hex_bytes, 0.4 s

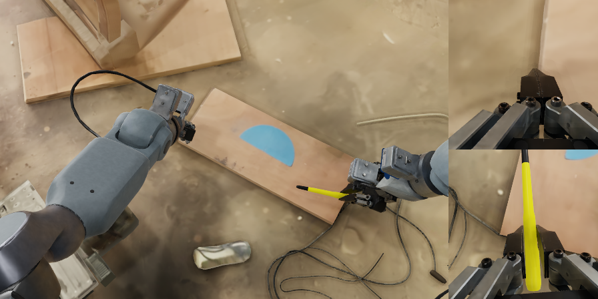R 239 1113 329, -46 88 10, 22 0 98, 13. L -84 1178 517, 20 86 47, 92 1 -40, 0. Camera 1196, 0 93 36, 100 0 0

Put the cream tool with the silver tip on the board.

800800800800800800FFF8E57D25BA6FC7E69EC9B0
